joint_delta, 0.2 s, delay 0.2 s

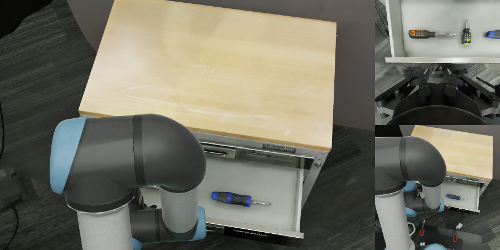R joints -165 -56 143 -183 -91 14, 338 222 -100, 10 0 -99, 2 -100 0, 48. Camera -178 -24 1294, 51 10 -86, 19 -98 0

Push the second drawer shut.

R505585468445498504500
